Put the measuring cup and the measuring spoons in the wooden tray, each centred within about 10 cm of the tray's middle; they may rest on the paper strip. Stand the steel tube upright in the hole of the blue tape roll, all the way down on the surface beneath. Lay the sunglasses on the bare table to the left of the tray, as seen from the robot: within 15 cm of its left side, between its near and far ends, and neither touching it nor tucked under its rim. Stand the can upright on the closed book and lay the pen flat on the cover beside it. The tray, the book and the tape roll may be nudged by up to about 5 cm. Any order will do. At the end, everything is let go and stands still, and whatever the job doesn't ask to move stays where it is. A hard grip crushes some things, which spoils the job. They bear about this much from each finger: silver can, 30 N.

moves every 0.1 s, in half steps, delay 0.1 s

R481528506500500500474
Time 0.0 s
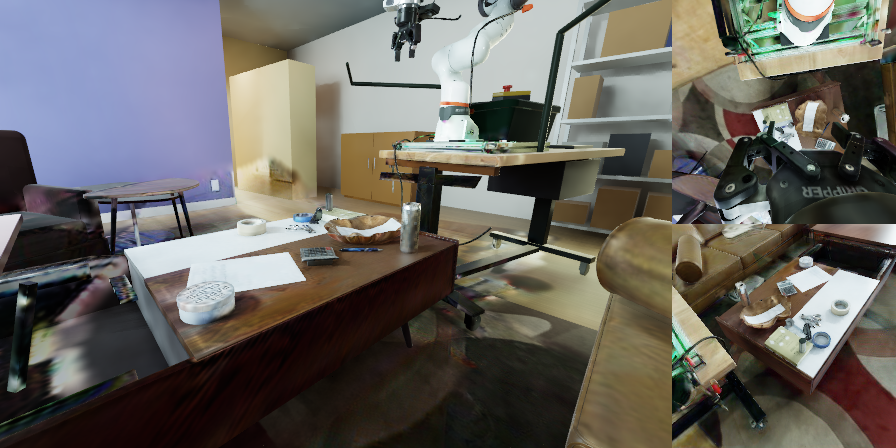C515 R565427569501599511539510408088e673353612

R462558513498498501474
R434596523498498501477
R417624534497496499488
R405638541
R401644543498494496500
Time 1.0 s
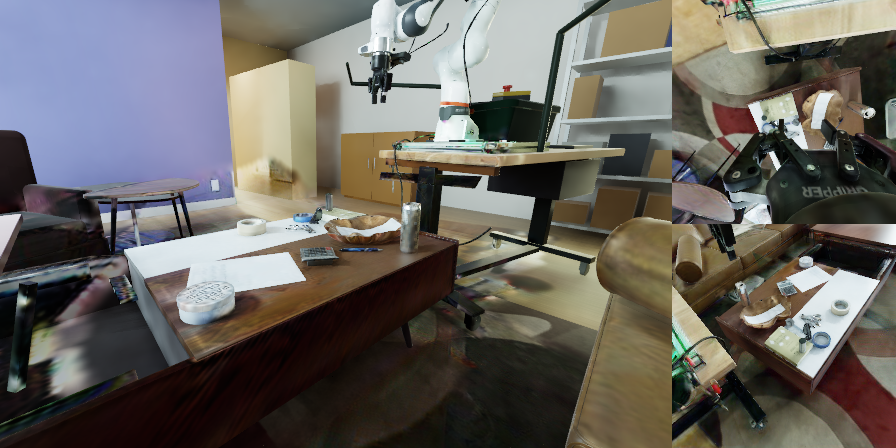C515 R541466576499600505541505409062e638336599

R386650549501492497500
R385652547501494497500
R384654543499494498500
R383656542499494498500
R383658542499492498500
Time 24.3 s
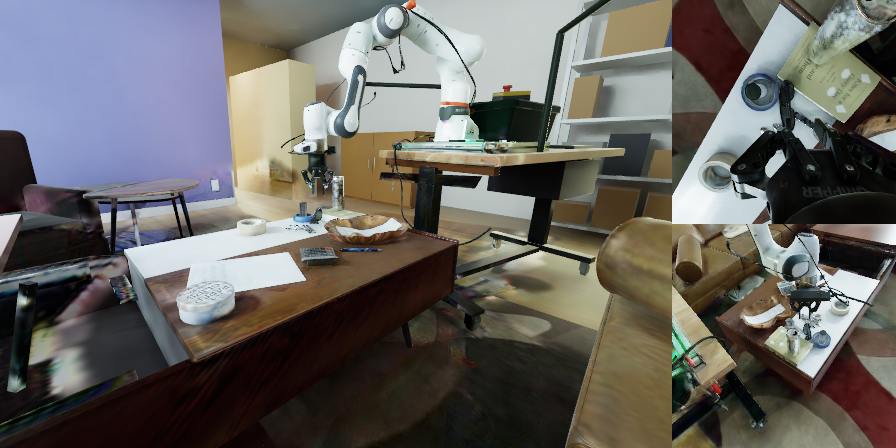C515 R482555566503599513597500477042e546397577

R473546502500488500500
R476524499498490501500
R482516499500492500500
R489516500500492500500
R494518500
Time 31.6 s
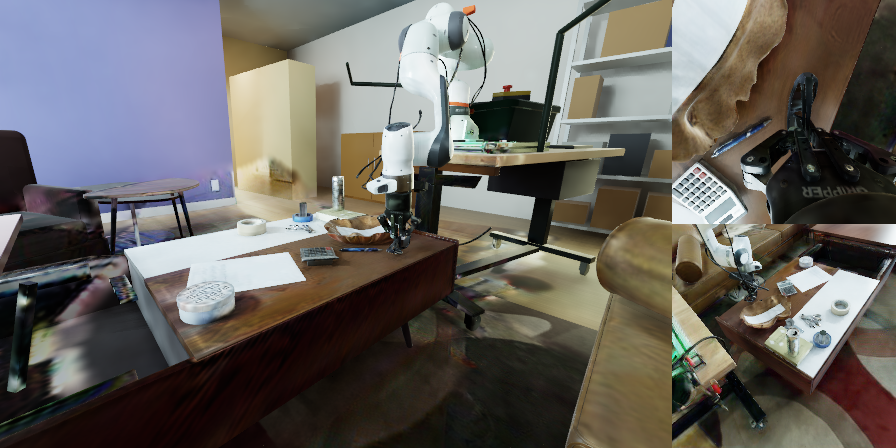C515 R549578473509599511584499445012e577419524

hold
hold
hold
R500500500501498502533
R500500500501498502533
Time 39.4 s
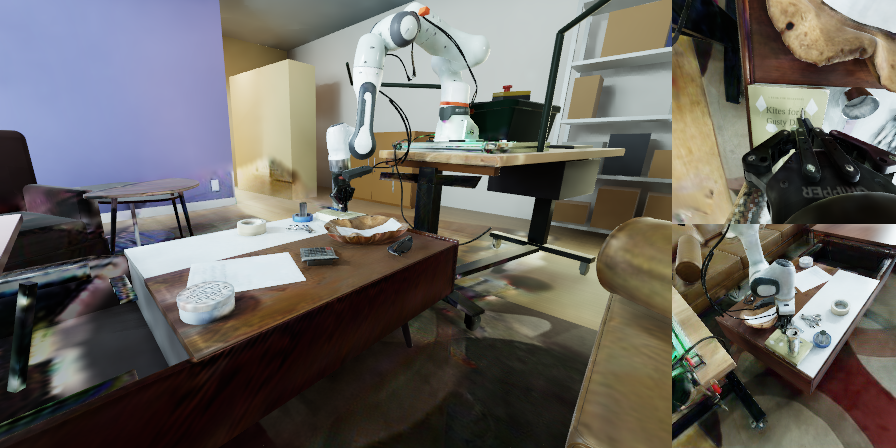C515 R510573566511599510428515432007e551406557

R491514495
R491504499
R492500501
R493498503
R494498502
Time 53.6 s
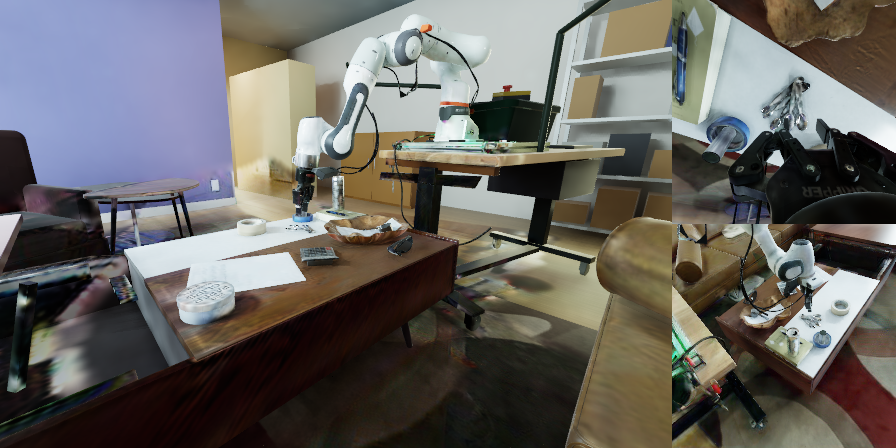C515 R467568537488599505465500406048e553421552

R500588500
R493588499
R488580496
R484560493
R482544492
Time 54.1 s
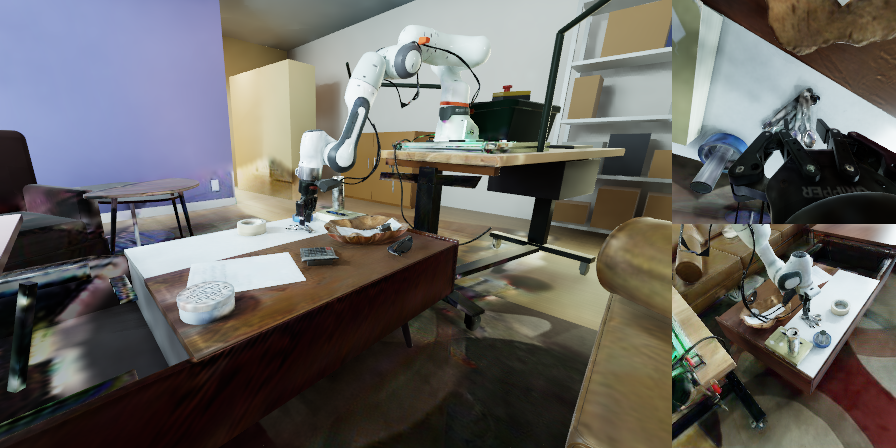C515 R470580538489599505464501407048e553431554

R484526492
R487516495
R490512496
R492510497
R495510498
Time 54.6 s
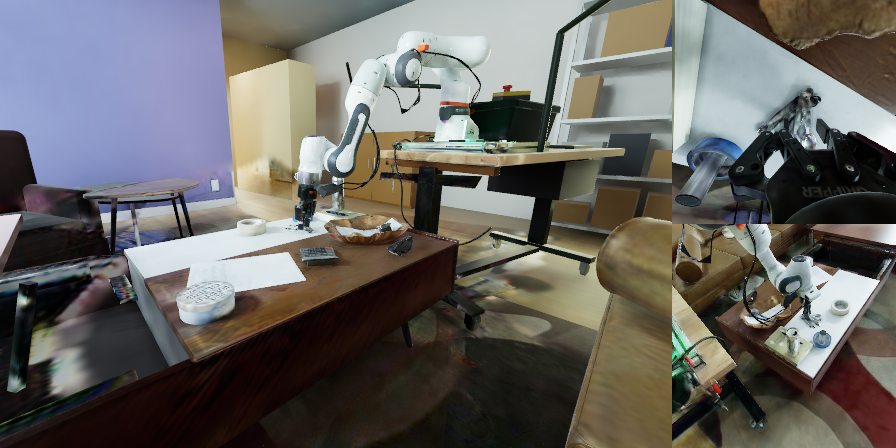C515 R468583537487599504464499407048e554436555

R496510500
R498510501502500499460
R498508501502500499460
R499504503502500499460
R499500503502500499465
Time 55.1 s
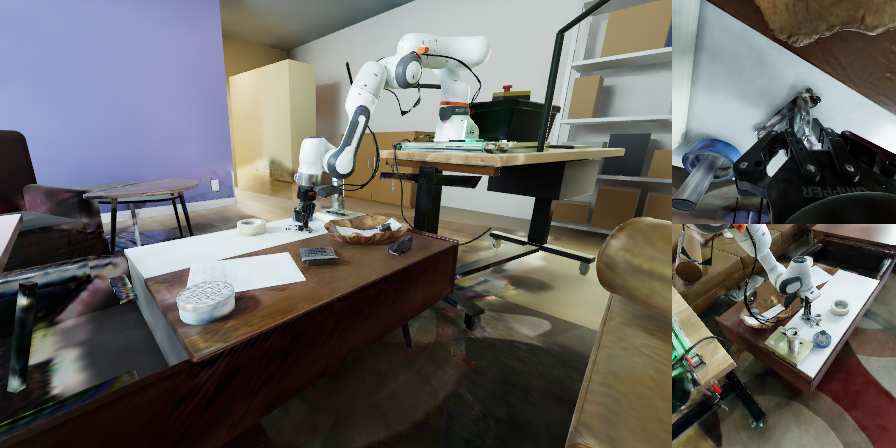C515 R468584537487599504464499407032e554438555

R503502501502500499470
R503502501502500499470
R504502500502500499470
R504502500
R504502500
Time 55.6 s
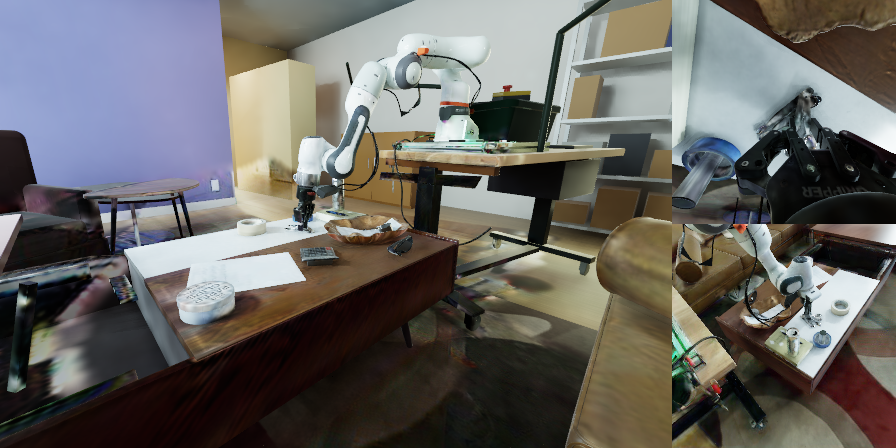C515 R467584537487599504464499407030e555439556

R504502500
R504502500
R504502500
R504502500
R504502500
R504502500
R504502500
R504482500
R504462500
R510418498500492500490
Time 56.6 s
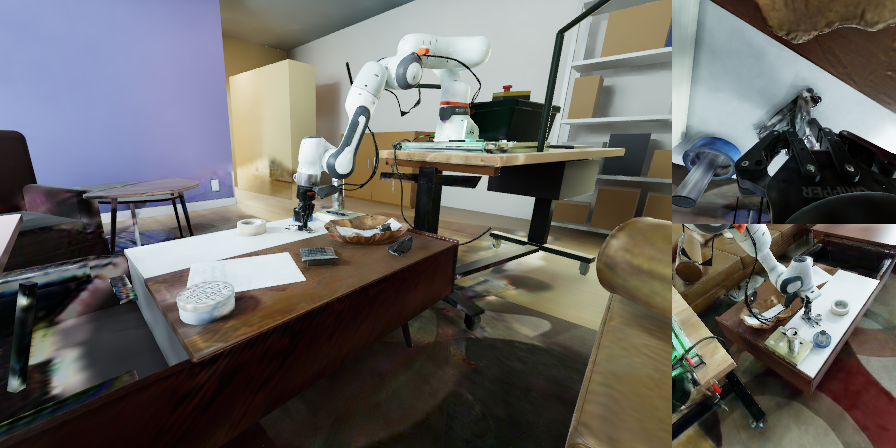C515 R467584537487599505464500407030e555437555

R513372495501484502490
R541346474500470506490
R576336458499458509490
R622364439499450509490
R655394430499446509490
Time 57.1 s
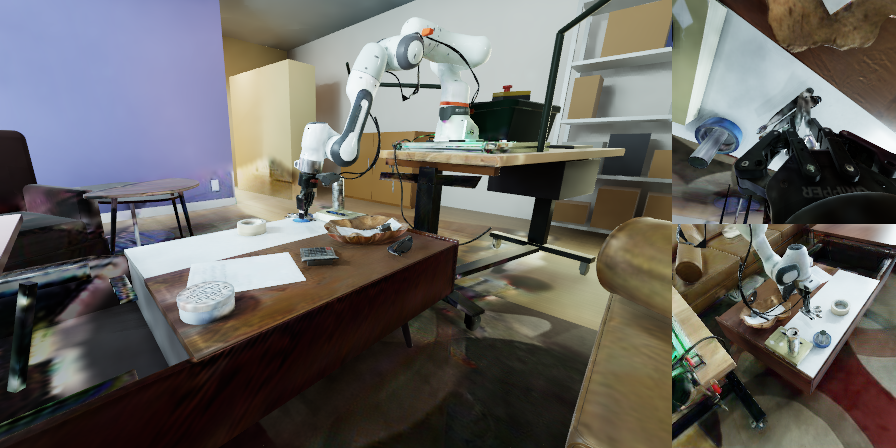C515 R470570533483598505476500403030e554422550

R671426426499444509490
R671446427498444512490
R663462429496444512490
R655472430497444514490
R641492431495444515490
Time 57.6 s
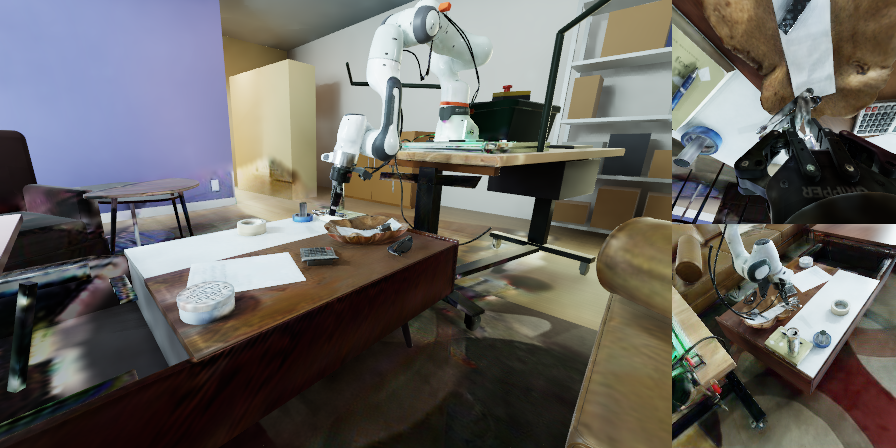C515 R500565518478597498507500400030e561408539

R629510430495444515490
R586532447493452514490
R548548465492460512490
R512542482494474511490
R486530486493484509490
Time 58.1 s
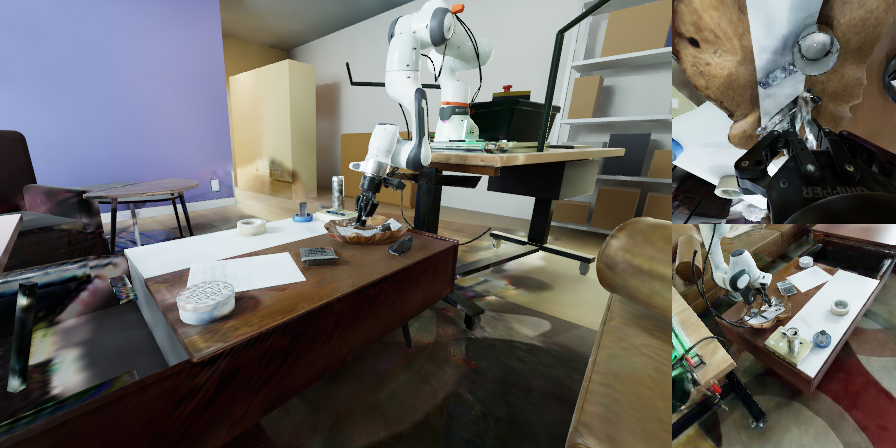C515 R522573509476597491534500406030e568413531

R475512482493488509490
R474498478493490509490
R476490478492492507490
R480486478492492507490
R480486478494492507490
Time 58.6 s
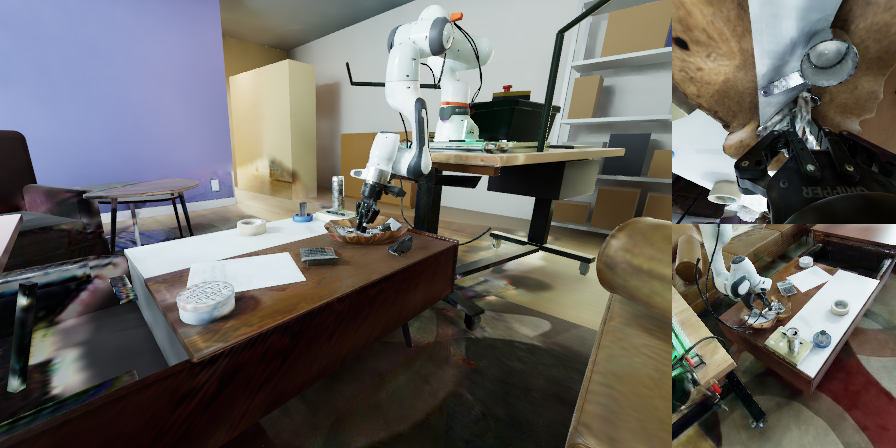C515 R522578510475596491536501407030e568419532

R483486479493492505490
R483486479493492505490
R486488482493494505490
R491490489495496504490
R497494497
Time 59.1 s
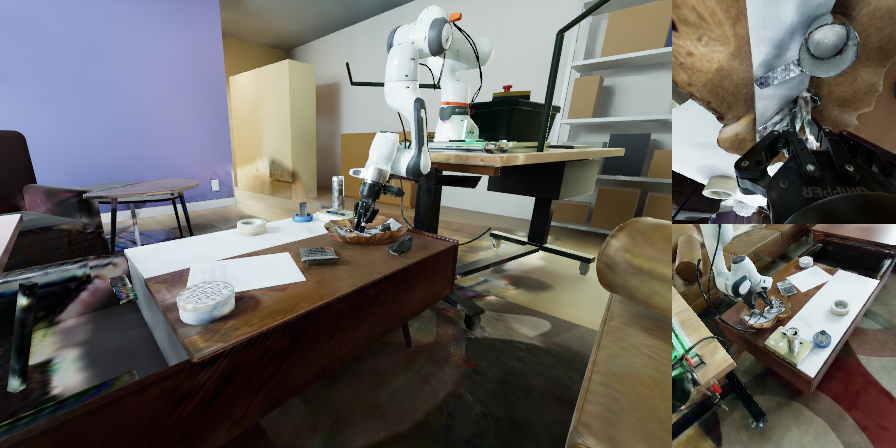C515 R520577507473595488539500408030e568419532

R500496500
R503496501
R503496501
R503498503
R503498503
R503498503
R503498503
R503498503
R502498504
R501496502
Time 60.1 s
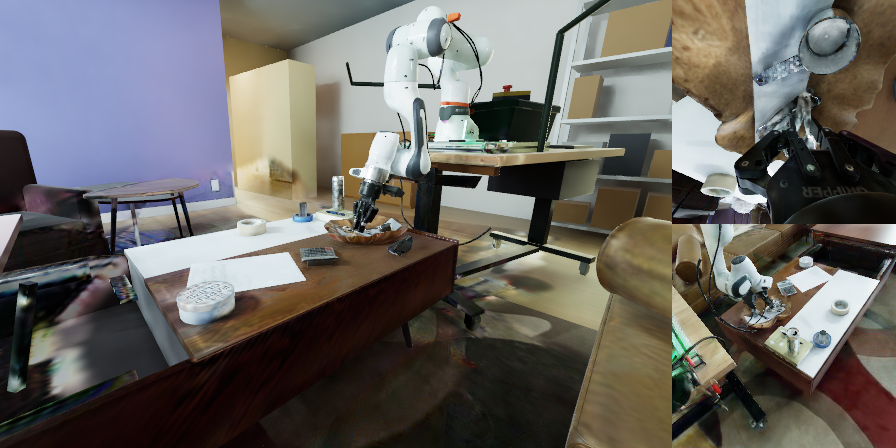C515 R520577507472595487540499408030e567419533

hold
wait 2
R500496500500502500517
R500496500500502500517
R500496500500502500517
R501496502499502498509
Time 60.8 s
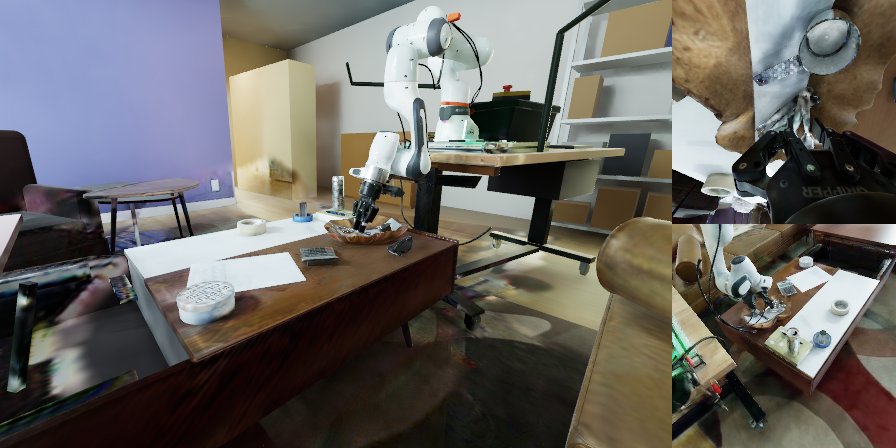C515 R520576507472595487540499408042e567419533

R502482504
R503468503
R503432501
R503400501
R503370503
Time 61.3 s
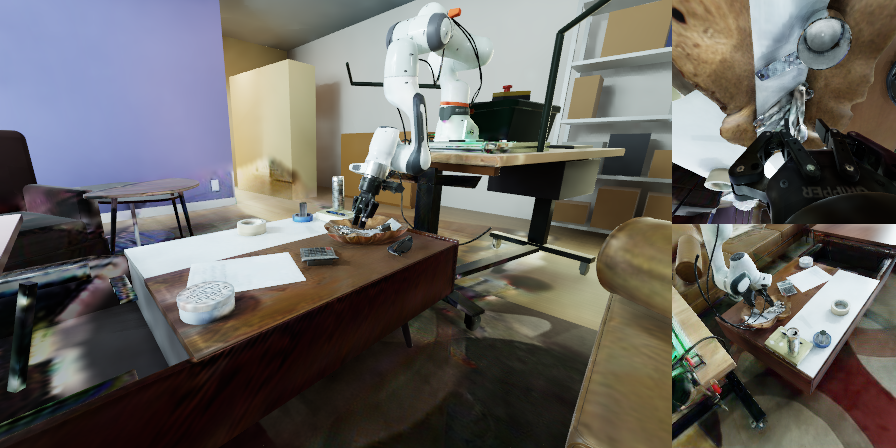C515 R519571507471595486539499408047e567413533

R507352506
R510358509
R514372514505498496500
R516418517507498495500
R515456515507498495500
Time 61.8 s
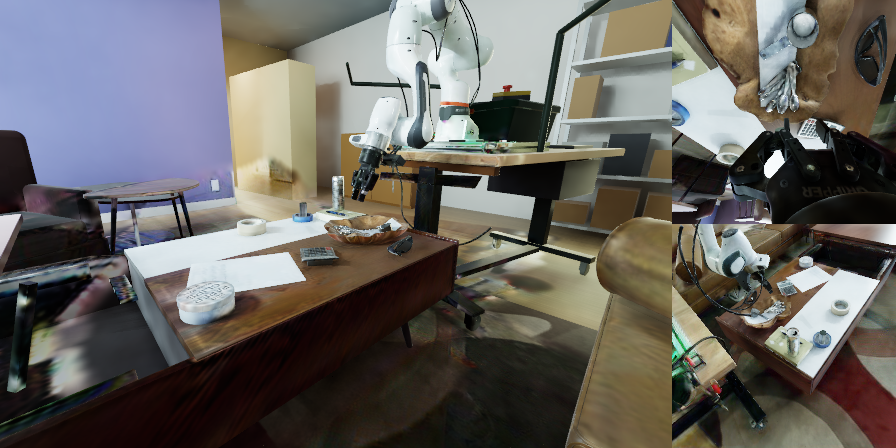C515 R518547505470594484538497408047e569393535

R511486515507498495500
R506502510507496495500
R503508507507496497500
R500508504506496498500
R496504502
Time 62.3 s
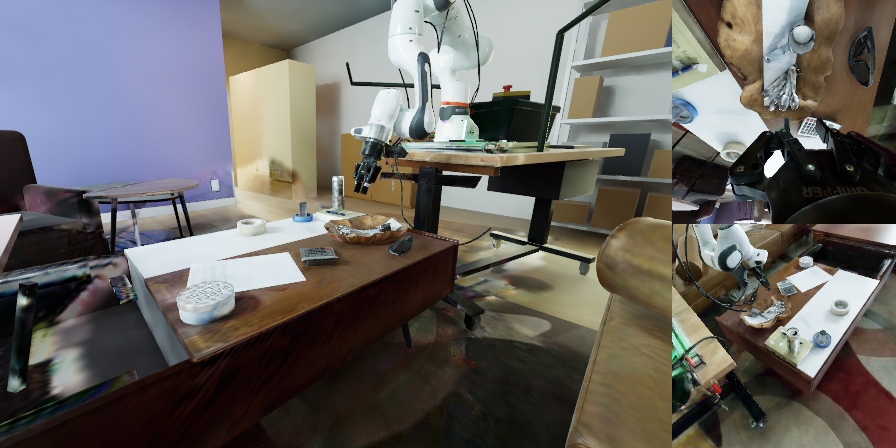C515 R520543507472595486539498408047e571387536

R495502498
R496500495
R495500493
R498500494
R498502496
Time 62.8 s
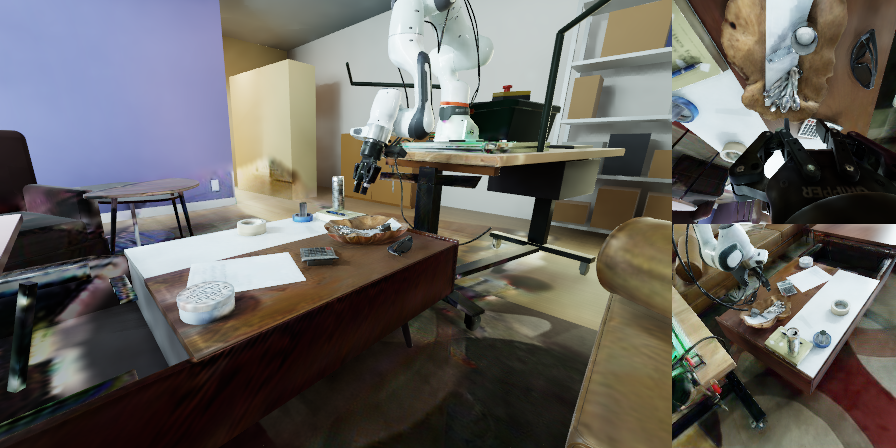C515 R520543507472595487540499408047e571387536

hold
hold
hold
hold
hold
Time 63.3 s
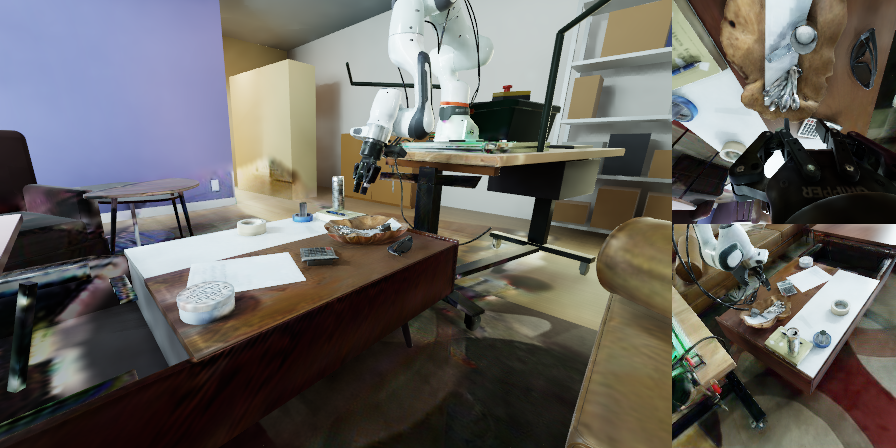C515 R520543507472595487540499408047e571387536

hold
hold
hold
hold
hold
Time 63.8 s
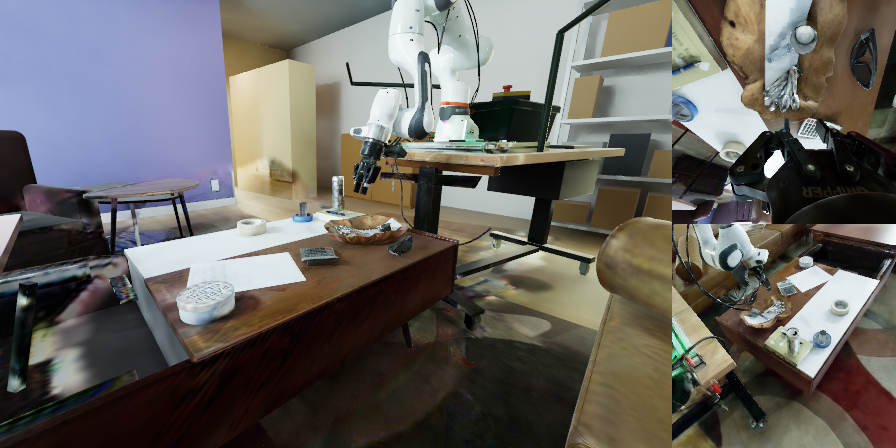C515 R520543507472595487540499408047e571387536

hold
hold
hold
hold
hold
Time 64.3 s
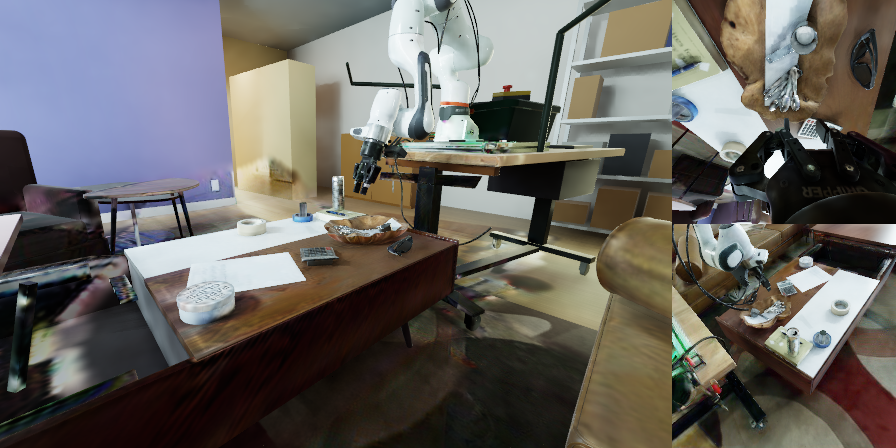C515 R520543507472595487540499408047e571387536

done
